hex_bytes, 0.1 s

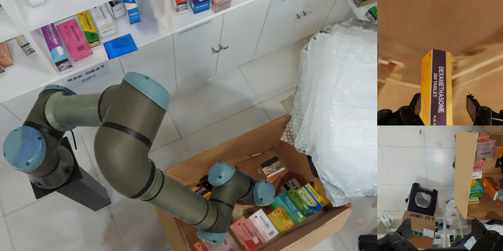R 201 725 -194, 44 88 20, -45 1 89, 88. L 57 1288 225, -53 84 15, -49 -44 75, 68. Camera 1853, 0 93 35, 100 0 0

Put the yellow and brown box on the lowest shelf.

8008008008008008000007F17F98527FF81E8283BA
